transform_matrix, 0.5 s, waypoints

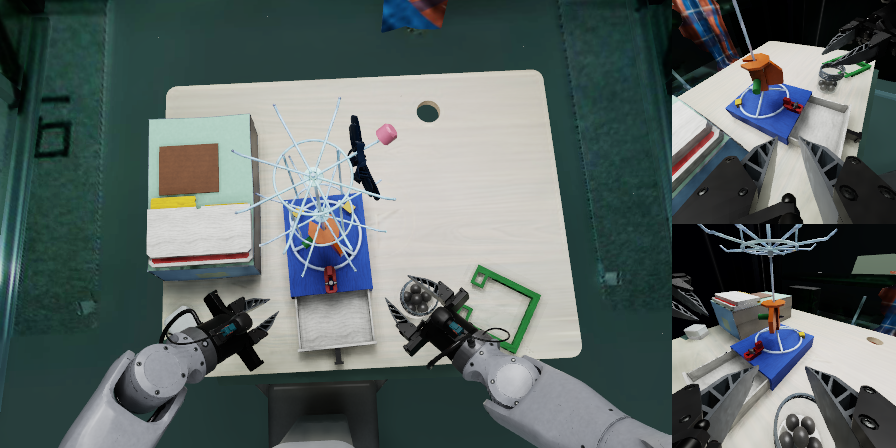R 274 -159 120, 70 60 -39, 65 -76 0, 55. L 252 74 126, 45 -61 -66, -84 -54 -8, 24. Camera 149 -38 1163, 23 -1 -97, -5 -100 0
right matrix: 0.293 0.654 0.697 0.274 0.255 -0.756 0.603 -0.159 0.922 0.001 -0.388 0.120; gripper: 0.055
left matrix: 0.301 -0.840 0.450 0.252 -0.587 -0.536 -0.607 0.074 0.751 -0.081 -0.655 0.126; gripper: 0.024

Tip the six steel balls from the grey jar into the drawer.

right matrix: 0.324 0.664 0.674 0.234 0.281 -0.748 0.601 -0.224 0.903 -0.005 -0.429 0.100; gripper: 0.064
left matrix: 0.308 -0.884 0.351 0.196 -0.594 -0.467 -0.655 0.105 0.744 -0.007 -0.669 0.118
